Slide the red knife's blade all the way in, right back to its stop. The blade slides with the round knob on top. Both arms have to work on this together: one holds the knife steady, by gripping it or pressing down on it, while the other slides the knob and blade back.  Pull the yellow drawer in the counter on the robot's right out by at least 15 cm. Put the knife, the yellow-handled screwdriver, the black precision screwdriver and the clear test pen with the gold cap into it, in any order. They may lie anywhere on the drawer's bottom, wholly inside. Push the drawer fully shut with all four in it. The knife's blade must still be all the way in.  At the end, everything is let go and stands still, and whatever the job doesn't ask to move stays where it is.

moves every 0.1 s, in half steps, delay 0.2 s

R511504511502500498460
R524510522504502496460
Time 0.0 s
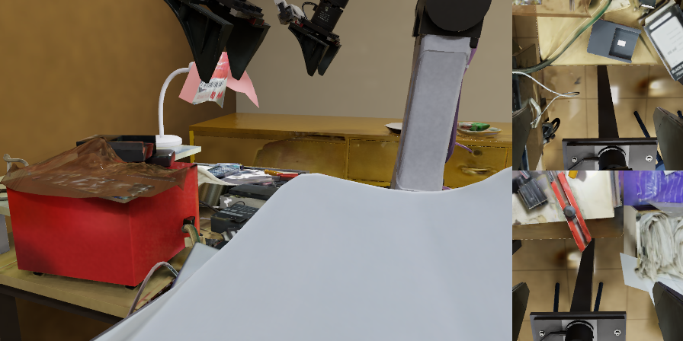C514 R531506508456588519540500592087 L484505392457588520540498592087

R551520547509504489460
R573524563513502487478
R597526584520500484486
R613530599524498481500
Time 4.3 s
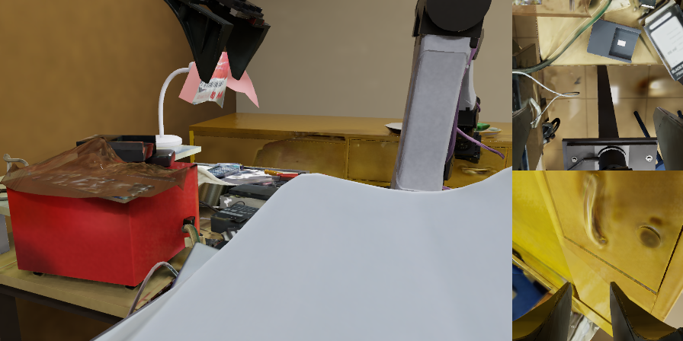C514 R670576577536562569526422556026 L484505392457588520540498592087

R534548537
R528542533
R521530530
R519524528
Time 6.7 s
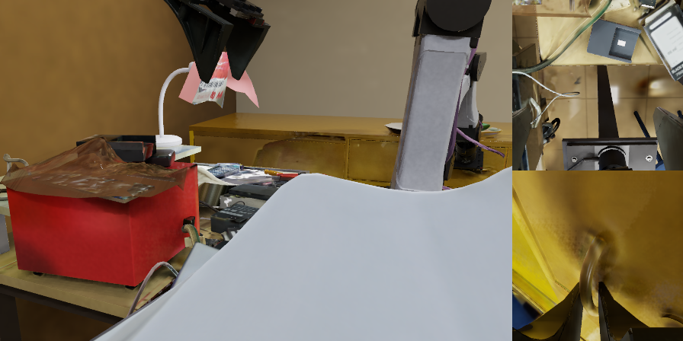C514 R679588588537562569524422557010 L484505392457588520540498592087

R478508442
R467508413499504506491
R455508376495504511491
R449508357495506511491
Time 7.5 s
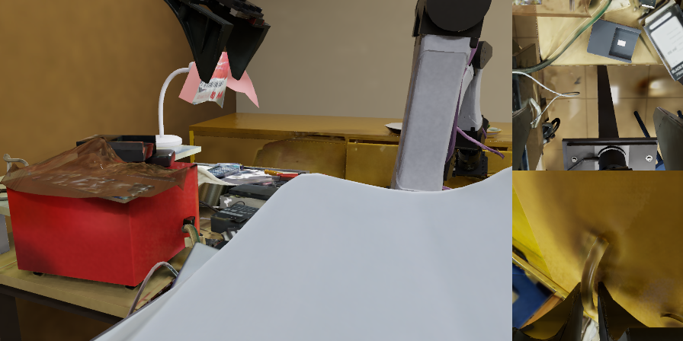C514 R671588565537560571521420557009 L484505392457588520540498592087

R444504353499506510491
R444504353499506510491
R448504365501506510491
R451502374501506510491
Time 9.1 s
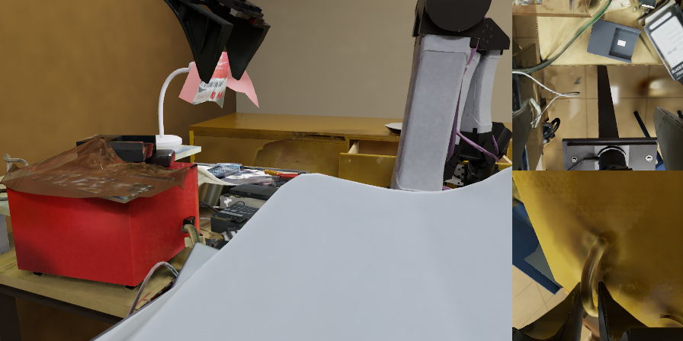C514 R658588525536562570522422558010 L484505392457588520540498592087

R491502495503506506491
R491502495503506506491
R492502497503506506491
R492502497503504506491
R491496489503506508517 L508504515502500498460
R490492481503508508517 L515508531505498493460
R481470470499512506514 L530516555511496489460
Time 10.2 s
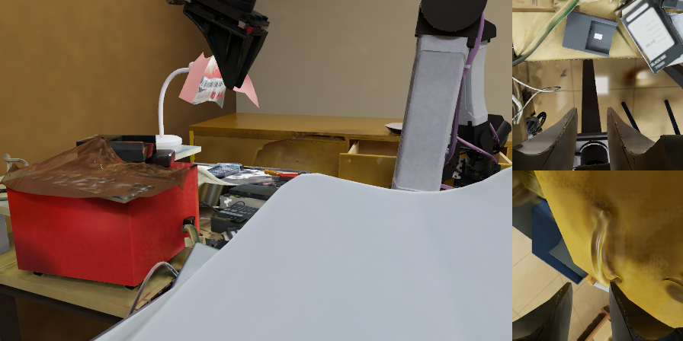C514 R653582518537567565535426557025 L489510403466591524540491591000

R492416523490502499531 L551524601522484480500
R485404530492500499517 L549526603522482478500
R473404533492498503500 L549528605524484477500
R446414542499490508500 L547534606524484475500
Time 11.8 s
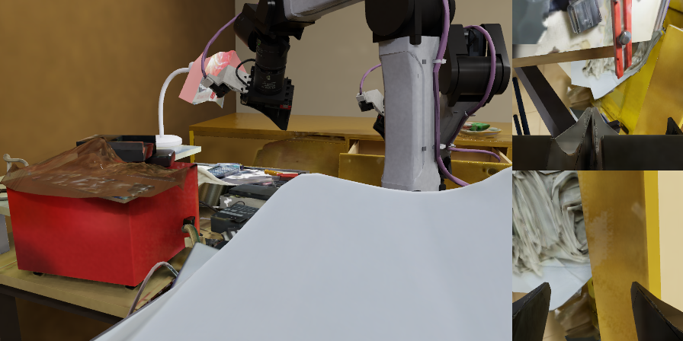C514 R581555526460572557537455581056 L511536472495583556512445582000

R346458430472462541500 L527532551508494477500
R353460419468462538500 L521516528504496483500
R356462414464462536500 L516508514503498490500
R369462421465466532500 L513504507501500492500
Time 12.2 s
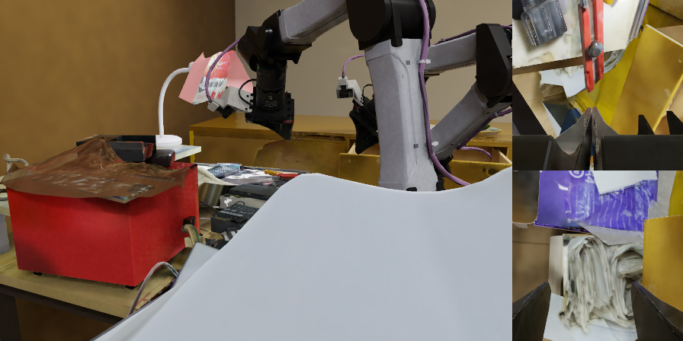C514 R556552515435568535524475594056 L514542482500580560504440580000

R384464426467470528500 L513504507501502494500
R413468441474476521500 L513504505
R433472455482480516500 L513506505
R457476474489486511500 L511506505
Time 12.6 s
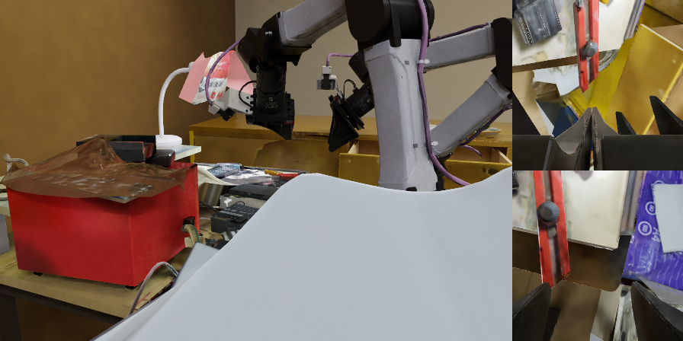C514 R538549503422561512510494599056 L514542482501580560503440580000

R470478487497490508500 L506504501
R479478496503492506500
R482478498505492506500
R482480500507492505500
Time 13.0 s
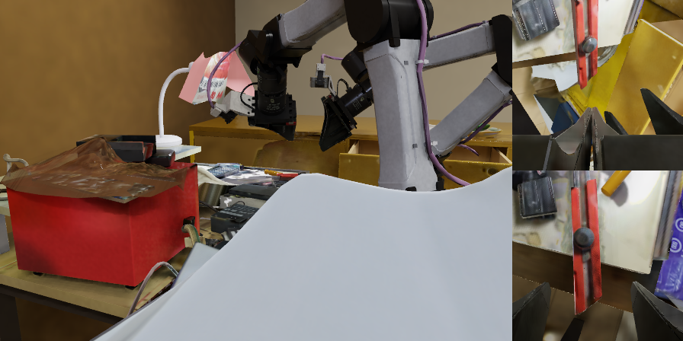C514 R535548500420559506508501600056 L516543483503580560502439580000

R482480500507492505500
R486484501506492503500
R492490501504496502500
R496496500
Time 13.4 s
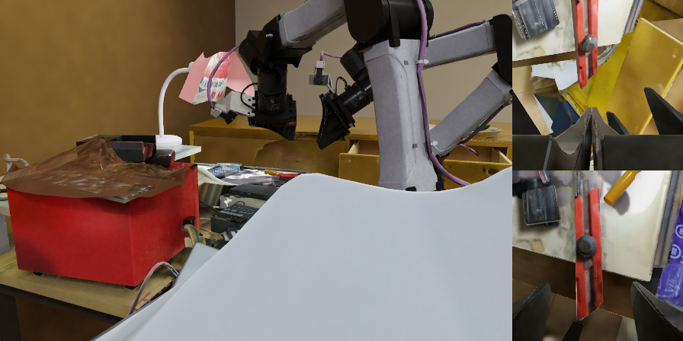C514 R533546499419558505506500600056 L516543483503580560502439580000

hold
hold
hold
R500516502504498498500 L501510508
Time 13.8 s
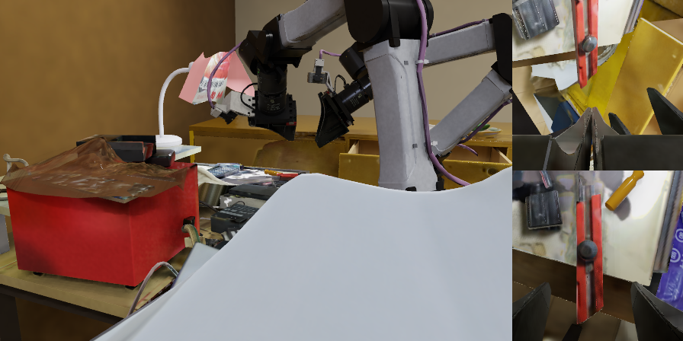C514 R533546499418558505505500600056 L516543483503580560502439580000

R502532502506498495500 L502522518
R508570501509500489500 L505546532
R516610496510502479500 L508566541
R525622493501504472500 L511576545494496499500
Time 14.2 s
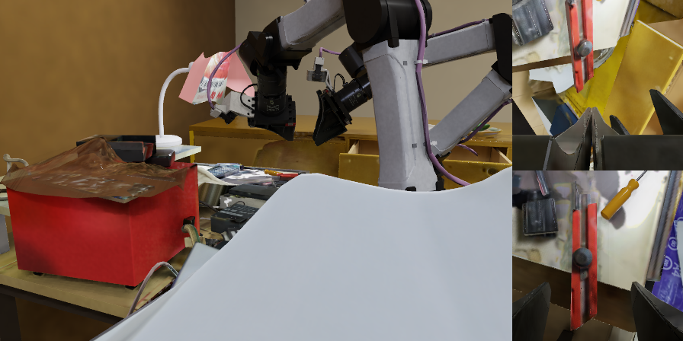C514 R531548500417555506503494600056 L516546487503578562503437578000

R530610495495506468500 L509578545494496499500
R528592497489506471500 L504572542494494501500
R527580493487506473500 L502568538496494500500
R525560493490504479500 L499554528496494502500
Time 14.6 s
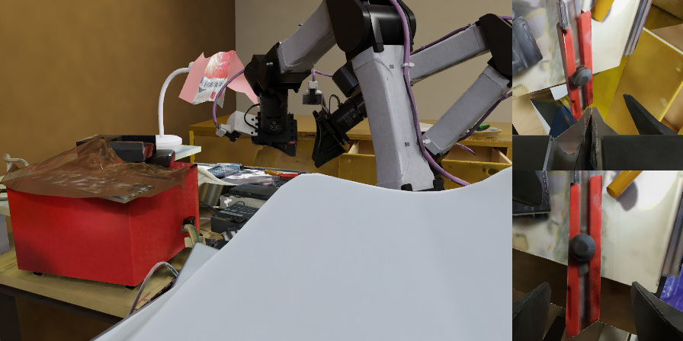C514 R532561499424565504502496600056 L518557494505579562503438578000

R521542494495504486500 L498544518496496502500
R519530494497504490500 L497538510
R519528494497504492500 L497538508
R519528494497504490500 L498530502
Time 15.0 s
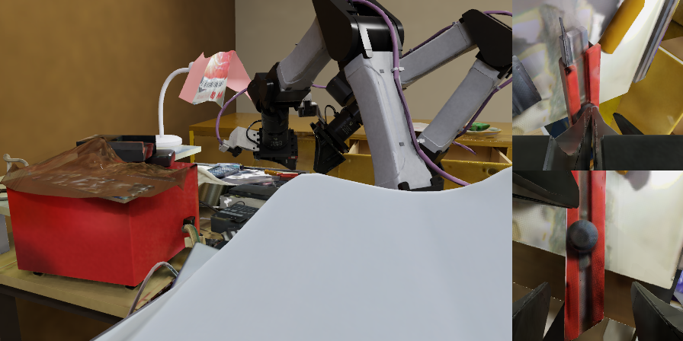C514 R533565499427569503502499600056 L518564498504579562503438579000

R519528494497504490500 L500520500
R515522494497502492500 L498510500
R510516495 L496506500
R506510497 L498506500
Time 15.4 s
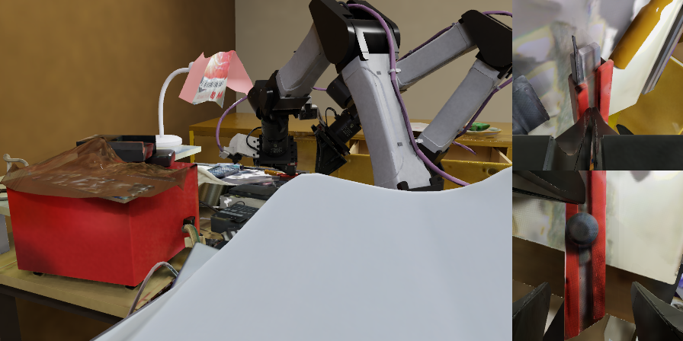C514 R534567499429571503503499600056 L518567498504579561502439579000

R504506498 L498506500
L498506500
L498504500
L498506500
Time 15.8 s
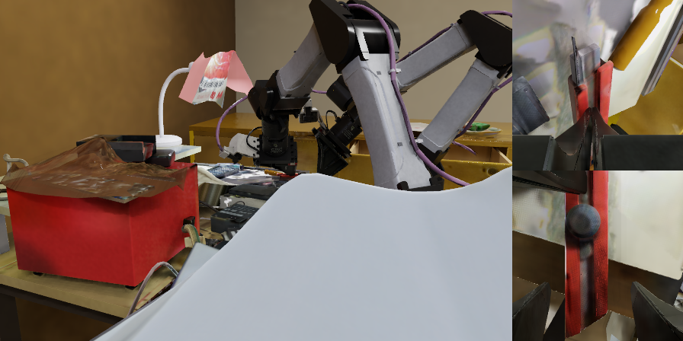C514 R535568499430571503503500600056 L518567499503579561502439579000

L498504500
L498504500
L498504500
L498504500
L498504500
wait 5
R500498500500500500460
R500498500500500500460
R500498500500500502461
R498498502500500502478
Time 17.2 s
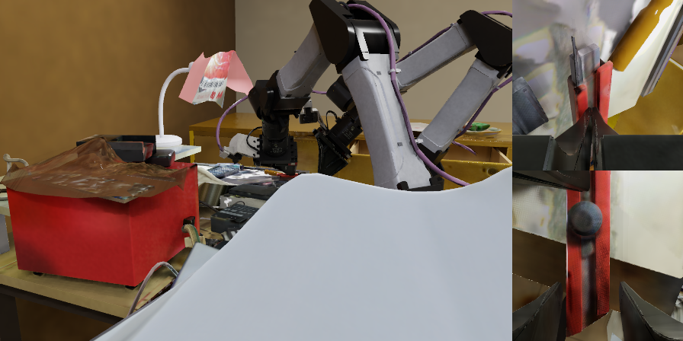C514 R535568498430572502503500600022 L518567499503579561502439579000

R498498502500500502478
R498498500500500502478
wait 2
L508502499
L518500498
L528500499
L538502496
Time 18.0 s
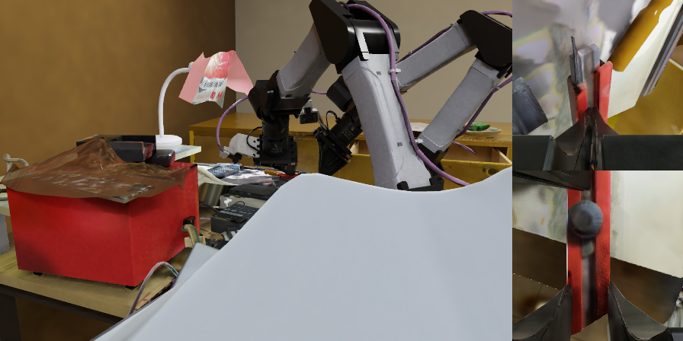C514 R535568498430572502503500600022 L518567499502579561502439579000

L545502491
L549502485
L556502482497502494500
L560502482497504492500
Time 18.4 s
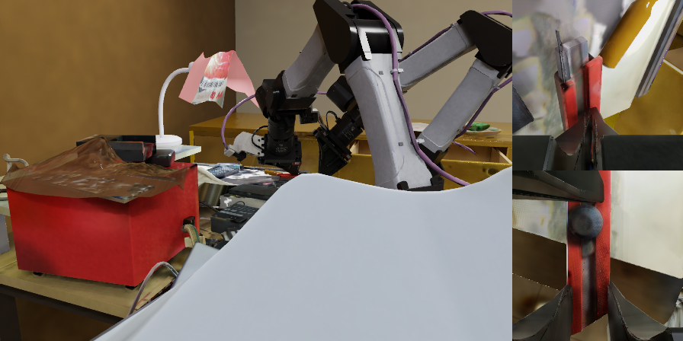C514 R535569498430572502503500600022 L520567501498579562501438579000

L554504480497506492500
L546504481497508492500
L540504480497510492500
L536504480497510492500
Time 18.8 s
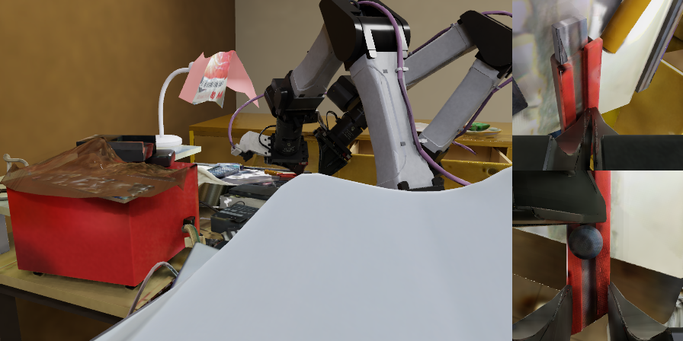C514 R535569498430572502503500600022 L523567501497579562500438579000

L536502480497510492500
L536502480497510492500
L536502480497510492500
L536502480497510492500
L542502480497510492500
L542502480497510492500
L542502480497510492500
L540502480497510492500
L538502480497510492500
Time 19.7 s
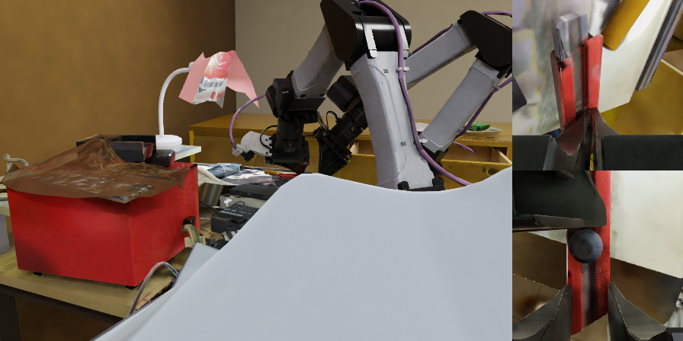C514 R535569498430572502503500600022 L524567501496579562500438579000

L538502480497510492500
L538502480497510492500
L538502480497510492500
L538502480497510492500
L524496483497510492500
L509490489497510492500
L493480495497510494500
L476470501499510494500
R497484506507502505490 L482452486503512494500
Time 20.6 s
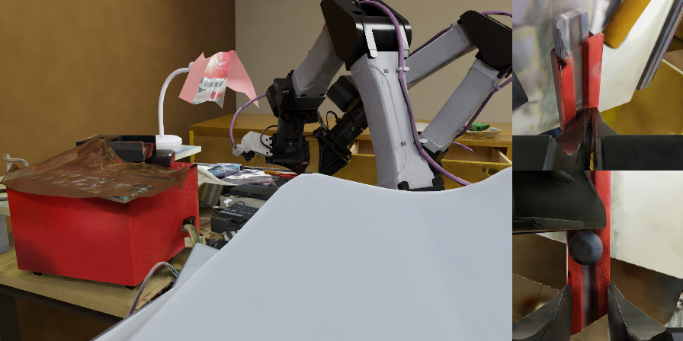C514 R535569498430571502503500600022 L524567500498581559500441581000

R495468509513502511490 L484436465508510495500
R495432511516502516490 L483408431508508501540
R495400513518502518490 L477386398505506506540
R504384524515506512490 L470388366499506512540
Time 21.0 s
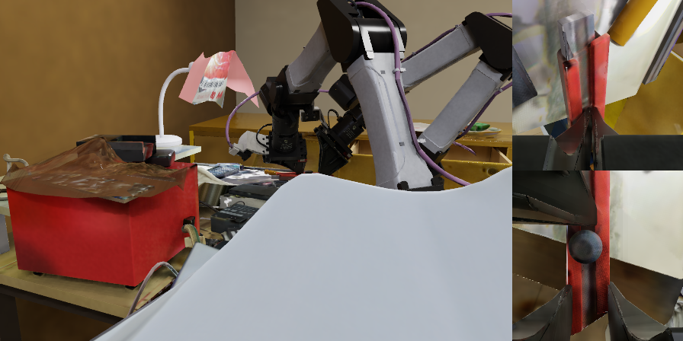C514 R535565498427568504503497600022 L523564496503583556500444583012

R512380535511508507490 L459388359500510518540
R532416559508516501490 L456398352497512524540
R544446576508518499490 L452410348495514527523
R567472598505522493490 L454420346493514529506
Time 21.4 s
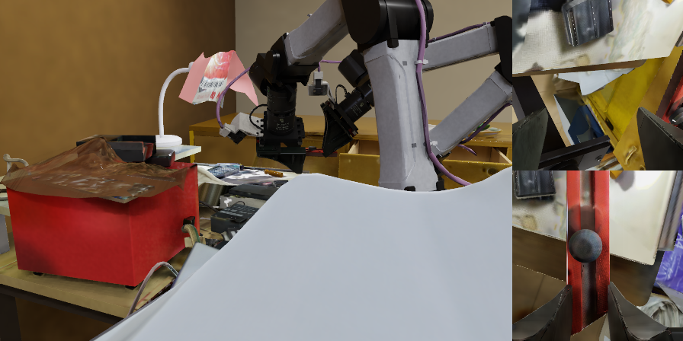C514 R538549501424565509508495600022 L518552473499588548503452588081

R580480612505522491490 L454424344491516531500
R594484625505524491490 L453426342489516531500
R600482626507522493490 L455428342487518532500
R605480624507520493490 L454432344487518532500
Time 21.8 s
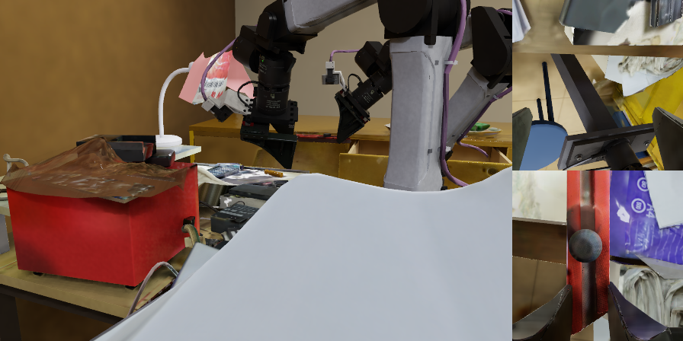C514 R555547520432569523530498595022 L509542443491593536512466593086

R609476621507520493490 L454430348489518533500
R617476616507520493490 L456428364492518535500
R624478612505520493490 L459426380494520535500
R631482603504522496490 L469434411497518530500
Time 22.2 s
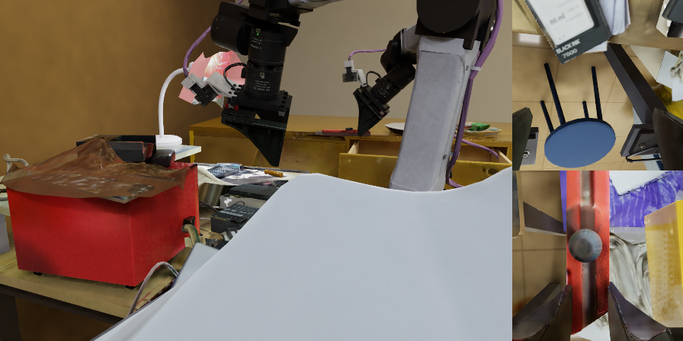C514 R574545540439571534547498588022 L502536418483596524517479596086

R637488596502522498490 L479446434499516526500
R642494586502524498490 L490456465504514520500
R645498581502524498490 L496462482508510515500
R649500575500526500490 L499464494510506515500
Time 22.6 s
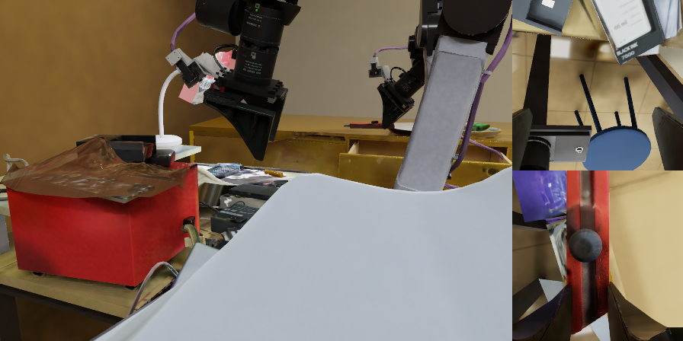C514 R594544554445572542559498581022 L499533408479596520524485596086

R652504571500526500490 L502464498511504513500
R645514561498524502490 L502464500511502513500
R636522552498524502490 L502464500511500513500
R611552543498518502490 L502468500509500511500
